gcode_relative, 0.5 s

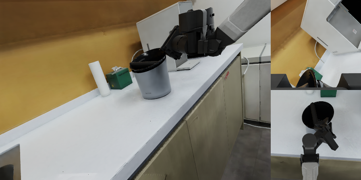R 571 -37 181, 79 -61 10, -33 -56 -76, 30. Camera 208 460 245, 75 -58 -31, -66 -69 -29

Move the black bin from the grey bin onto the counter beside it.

G91 G1 X-0.6 Y0.3 Z0.7 A0.1 B0.1 C0.1 S0.0
